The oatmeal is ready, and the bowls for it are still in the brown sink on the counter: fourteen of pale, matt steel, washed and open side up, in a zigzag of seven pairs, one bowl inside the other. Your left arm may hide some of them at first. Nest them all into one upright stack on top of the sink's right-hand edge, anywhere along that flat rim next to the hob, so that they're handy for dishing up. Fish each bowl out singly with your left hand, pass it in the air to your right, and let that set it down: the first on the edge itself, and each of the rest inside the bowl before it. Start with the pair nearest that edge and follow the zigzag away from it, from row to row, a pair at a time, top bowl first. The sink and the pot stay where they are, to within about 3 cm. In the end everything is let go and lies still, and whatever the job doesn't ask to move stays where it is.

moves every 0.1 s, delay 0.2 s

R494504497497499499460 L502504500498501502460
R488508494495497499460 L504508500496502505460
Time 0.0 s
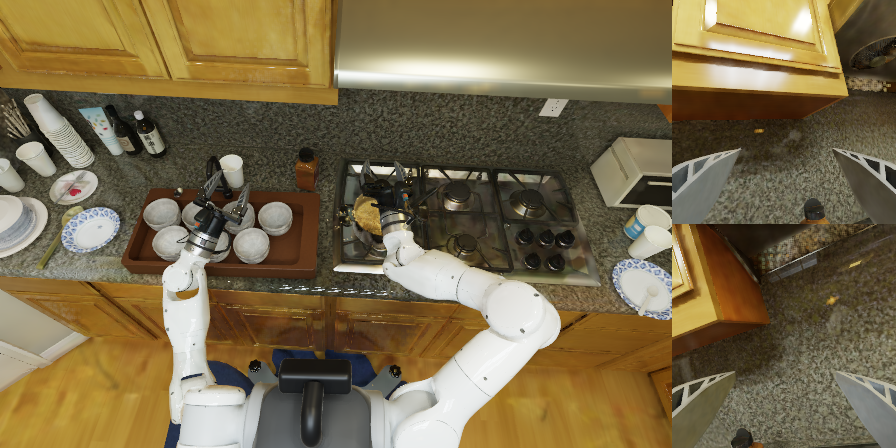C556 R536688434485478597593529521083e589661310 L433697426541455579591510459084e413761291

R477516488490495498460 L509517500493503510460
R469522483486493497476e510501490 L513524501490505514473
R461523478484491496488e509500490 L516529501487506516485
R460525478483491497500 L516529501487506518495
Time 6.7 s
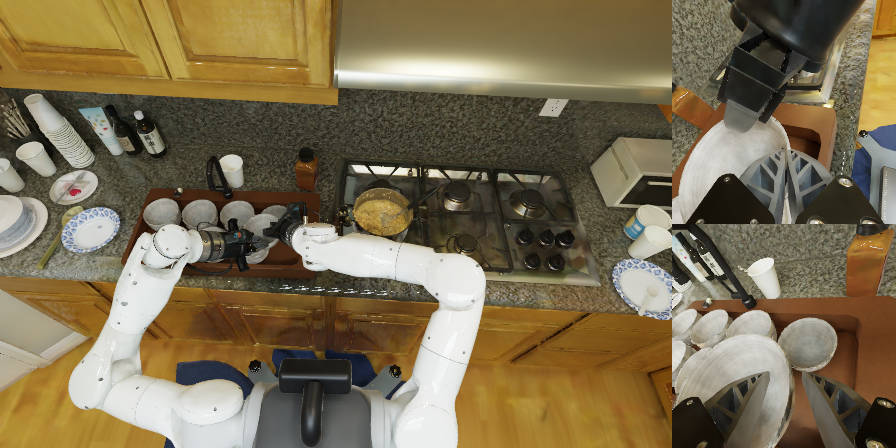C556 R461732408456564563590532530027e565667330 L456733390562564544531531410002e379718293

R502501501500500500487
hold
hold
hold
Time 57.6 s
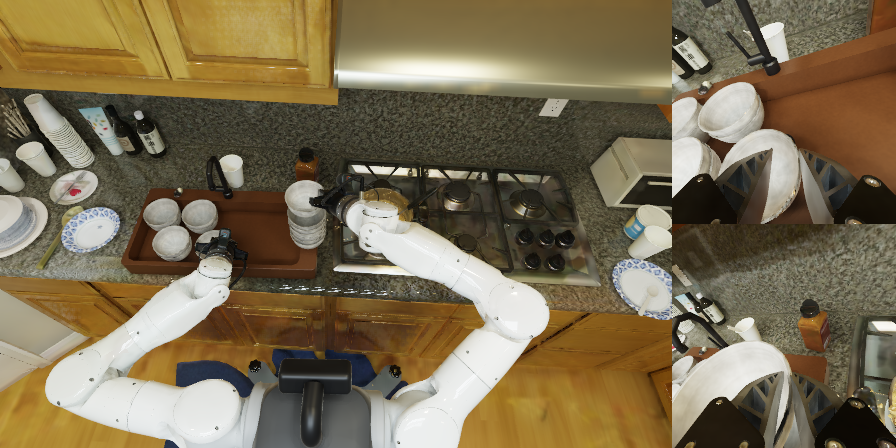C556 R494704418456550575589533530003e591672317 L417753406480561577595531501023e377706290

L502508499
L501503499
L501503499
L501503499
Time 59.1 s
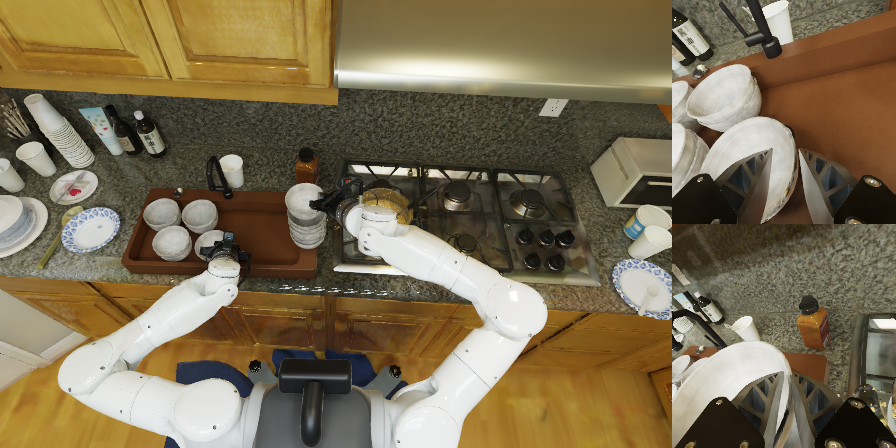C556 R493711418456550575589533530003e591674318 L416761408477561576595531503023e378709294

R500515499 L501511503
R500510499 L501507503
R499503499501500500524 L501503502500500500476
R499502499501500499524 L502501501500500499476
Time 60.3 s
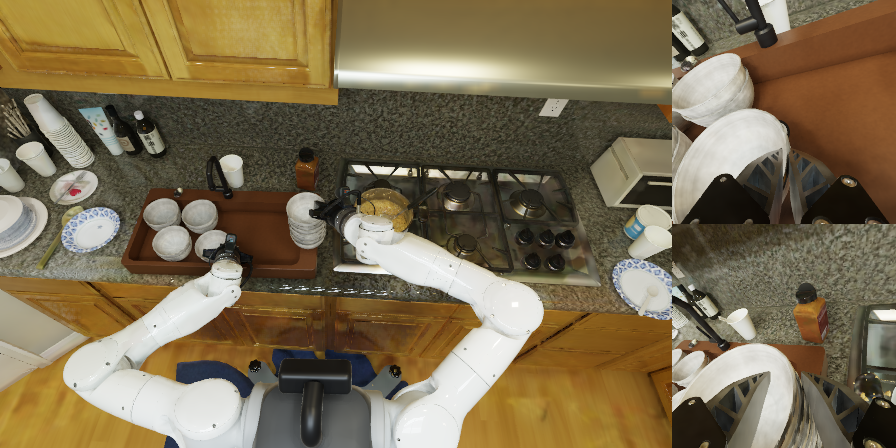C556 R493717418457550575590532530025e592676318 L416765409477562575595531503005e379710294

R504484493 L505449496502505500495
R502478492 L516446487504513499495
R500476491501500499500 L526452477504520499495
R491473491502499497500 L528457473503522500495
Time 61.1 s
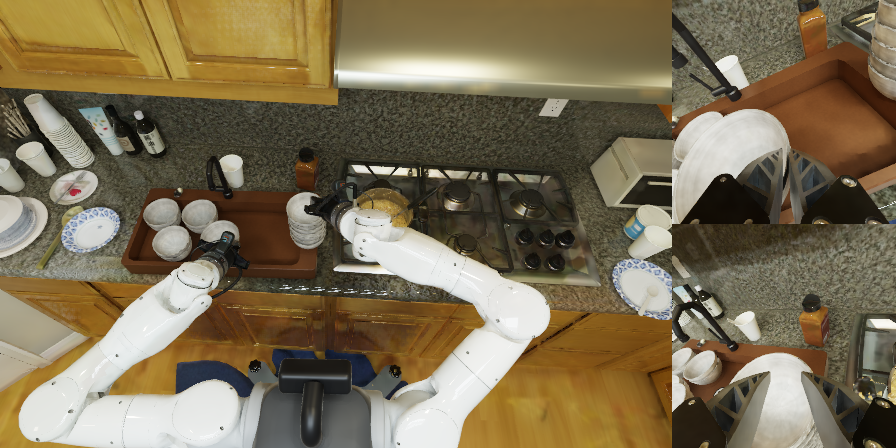C556 R489702412460551576592527530025e588668317 L433734394514560579588529462005e374699274

R470477491501499498500e475480504 L519459495503520499495
R469482491e474482505 L519459498503521499495
R469483492 L521459500503522498495
R470487491 L520458503503521498495
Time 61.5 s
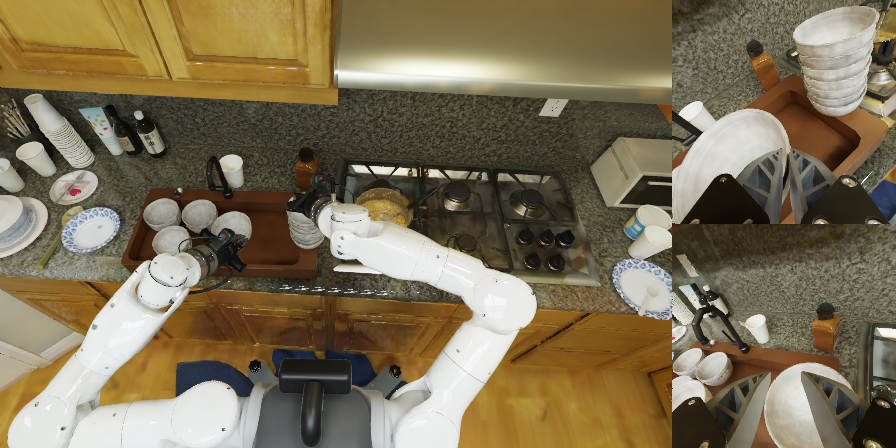C556 R478694408461552576592523531025e579661319 L444720390541558570571529435005e374698272

R471487491 L519458504504521498495
R477489493 L518460505504521497495
R481490495 L516463506503520498495
R486492497e489505508 L511472507502514498495e510505540
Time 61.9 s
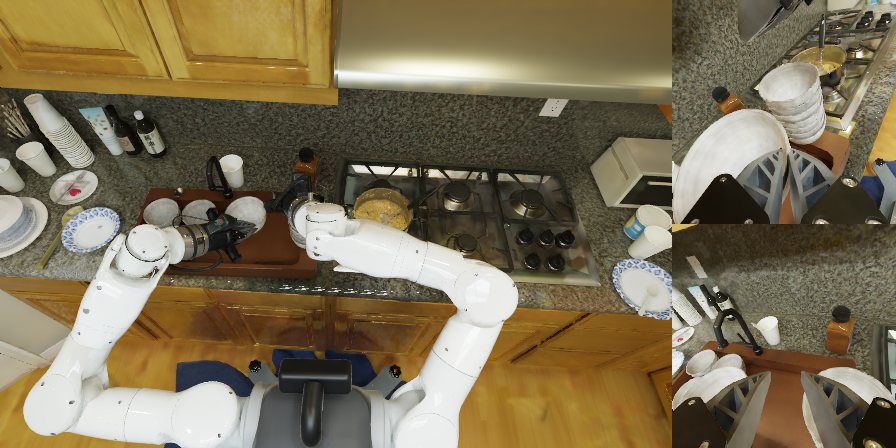C556 R467690405461552576592523532025e570658321 L453706390563555555547530417005e375700284

R490494497e492508509 L507478506502508498495e508504528
R494498498 L503488503501504499495
R497498499 L500494502
L499497501
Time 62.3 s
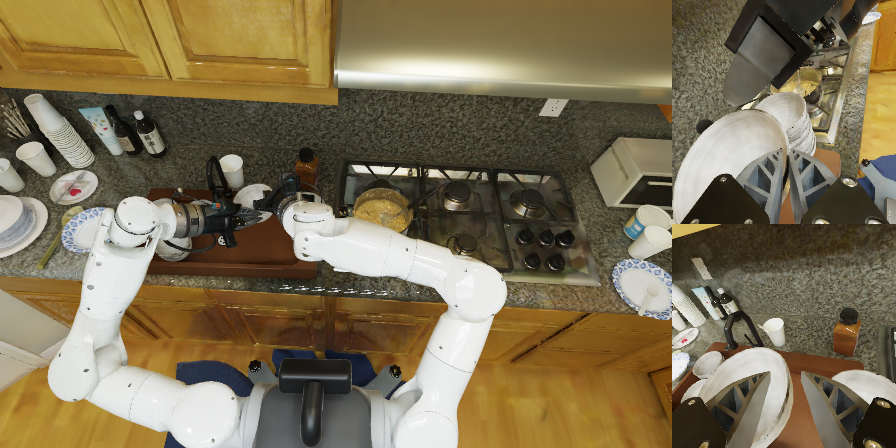C556 R463688404461552576592523532025e567658323 L457698391571553545534530411005e378701296

L500498501
L500498501
L500498501
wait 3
R497504504502500498500
R494508508503500497500
R495516509
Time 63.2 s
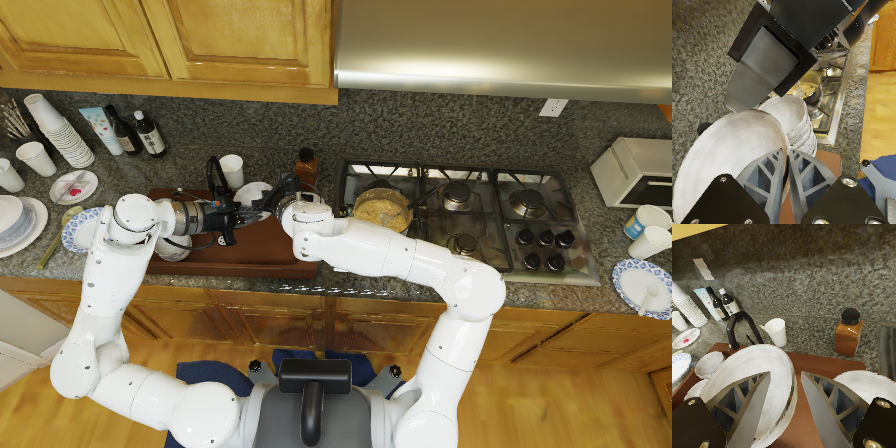C556 R462687405461551577592522532025e566658324 L457697391572553545534530411005e379701297

R498519509
R500516506
R500512503
R499506501500500500475
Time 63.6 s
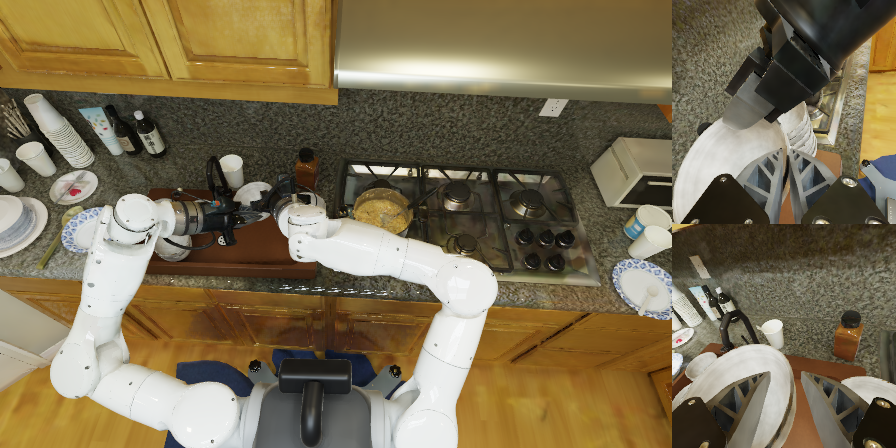C556 R461693408463551578593520532025e564660326 L457697391572553545534530411005e379701297

R499503500500500500475
R499502499500500499488
R500502499
R500502499e501504503
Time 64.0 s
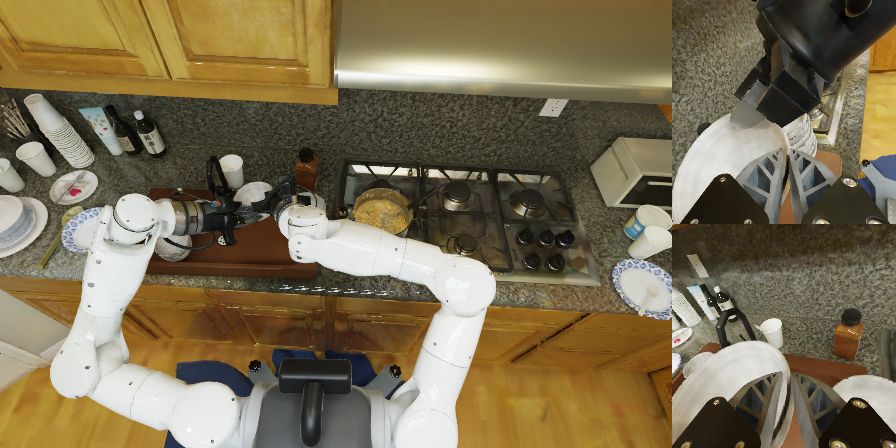C556 R461694409463550578593520532005e564661326 L457697391572553545534530411005e379701297

R500502499e501504503
R500502499 L499499499500500500521
L498499499500500500521
L494493497500499500515
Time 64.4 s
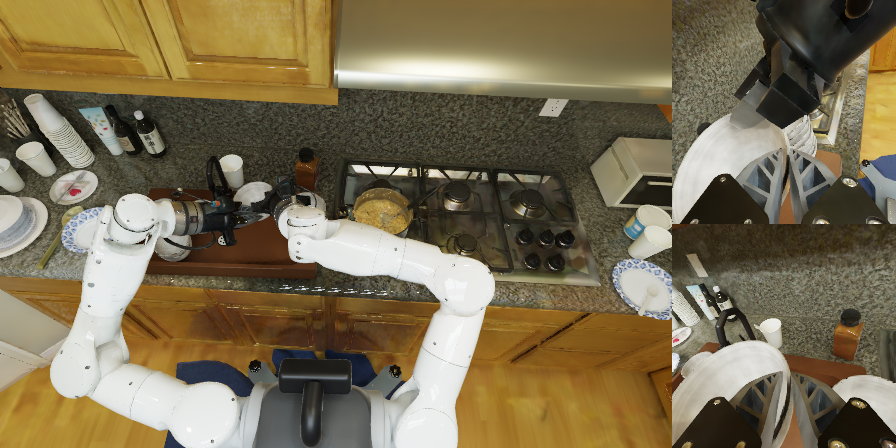C556 R461695408463551578593519532004e564661327 L457697391572553545534530411010e379701297

R500498501 L491487494
R507499503500500501500 L477484493
R513499505500500502497 L464484493500498500500e496490487
R526502509499500504497 L453502502499494501500e494494480
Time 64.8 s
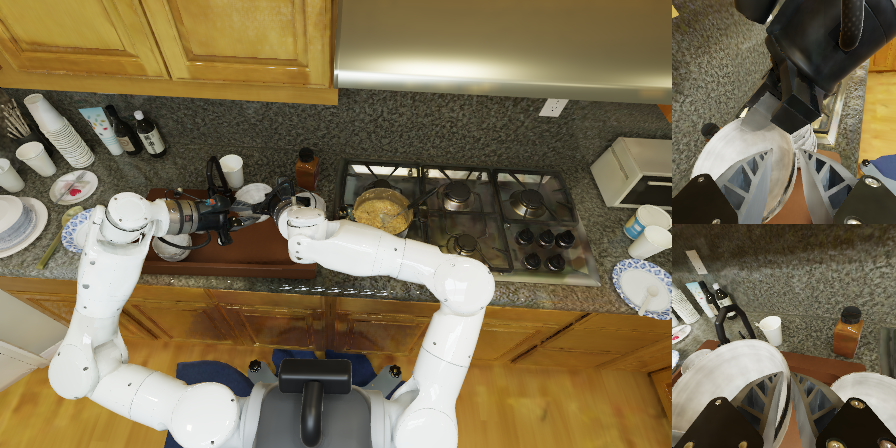C556 R462695408463551577593519532004e566662326 L453692389571553546534531411023e378700295

R535504511498500504497 L451521509498492502500
R547506515498501504497 L455537516497492502500
R550506515498501505497 L461543521498493501500
R548507515497501505497 L466548523497493501500
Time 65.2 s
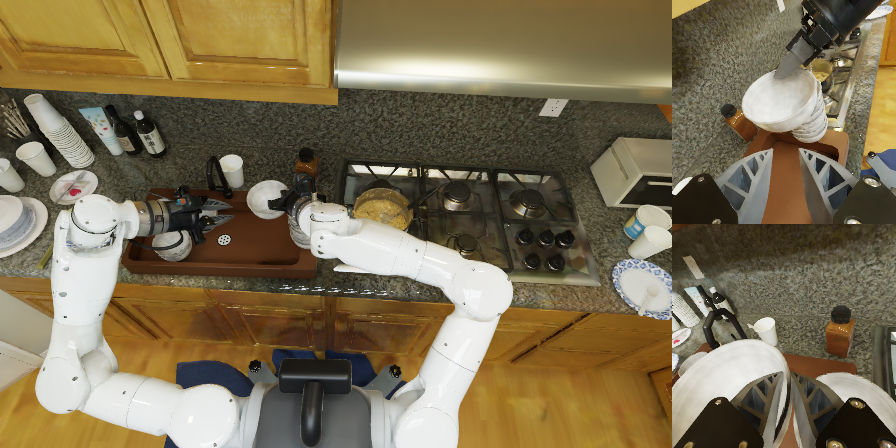C556 R474696412459550576591525532003e576666324 L434697393566554552541532415023e376699289

R542505513497501505497 L467549524497492501500
R531504510498501504497 L469549524497492501500
R522503507 L469549524497493502500
R510502503 L470549524497493502500
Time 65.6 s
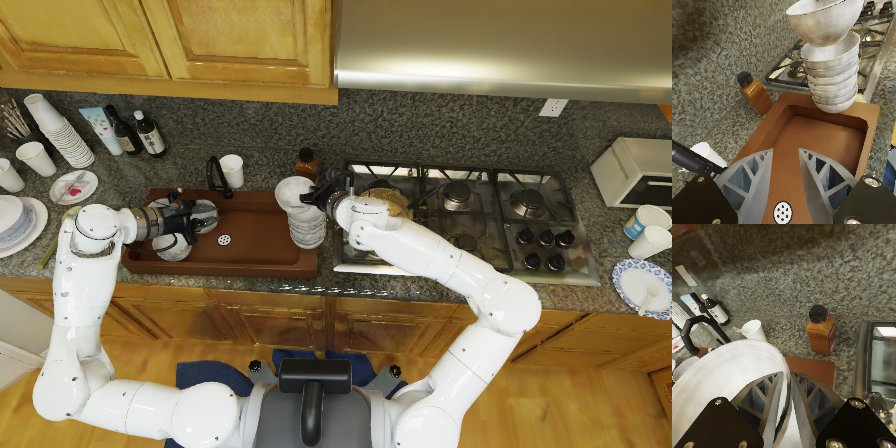C556 R490698417457550575590531531003e587671319 L422712402560556558549532419023e376700286

R503500501 L471550524497493501500
L470550524497493501500
L470550524497492501500
L472547522498493501500
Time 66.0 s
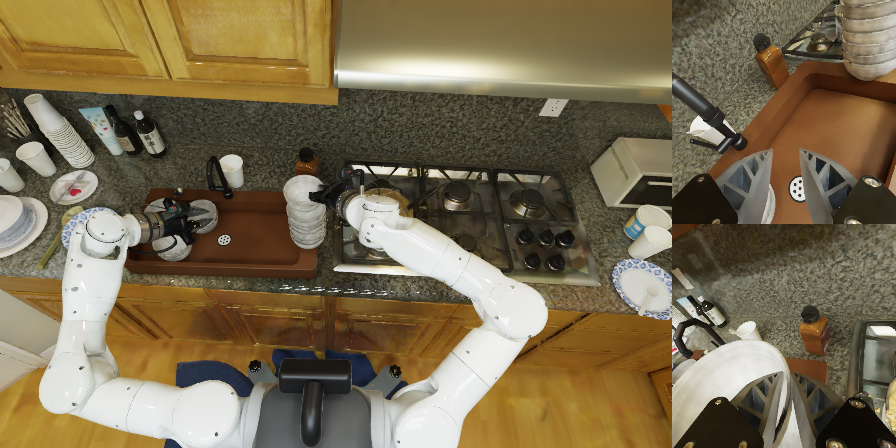C556 R494699418457550575590532530003e590672318 L408733415551558563557531424023e376703289

L475544520498494502500
L481534514498495501500
L488524509498497500500
L494513504
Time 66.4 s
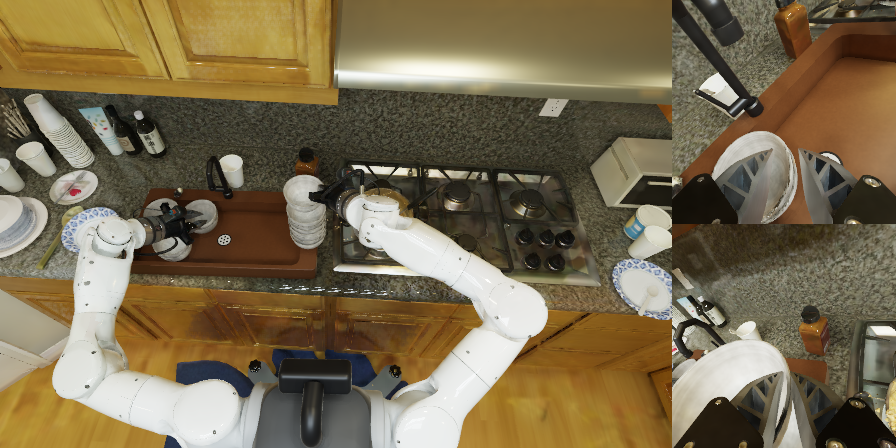C556 R494699418457550575590532530003e590672318 L398748424544560567563532429023e378706294

L499506500
L500503499
L500503499
L500503499
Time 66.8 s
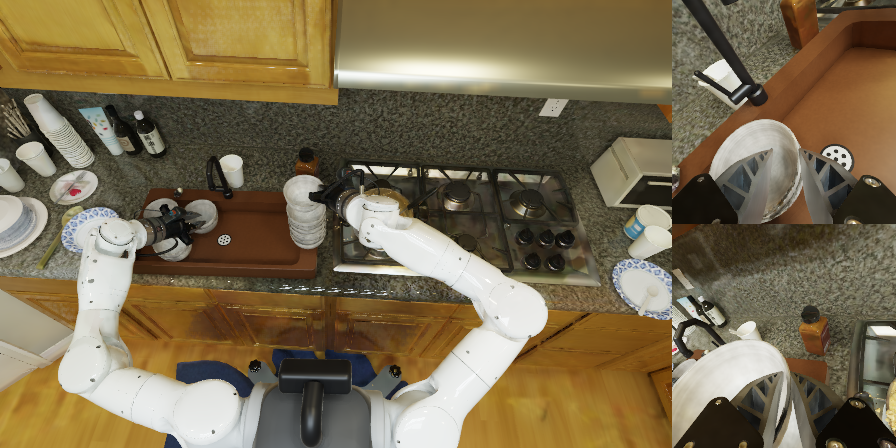C556 R494699418457550575590532530003e590672318 L396750425544560567564531430023e379707296

L501503498
L501503498
L501502499
hold
hold
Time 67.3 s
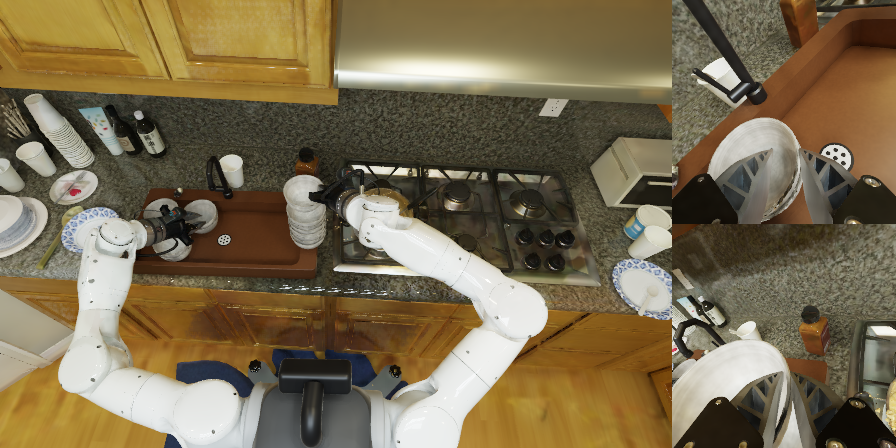C556 R494699418457550575590532530003e590673318 L396751425543561566564531430023e379707296

hold
R500507500 L501504501
R500514501501500499497 L503507502
R501522501501500498497 L504511503
R501525501500500497497 L505514504
R501524500 L506515504
